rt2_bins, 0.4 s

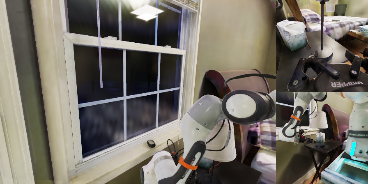R 447 -115 91, -45 -85 -25, -88 47 1, 89. Camera 224 542 680, 74 -65 -20, -66 -75 1

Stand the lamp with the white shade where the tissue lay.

0 128 128 128 128 128 128 0
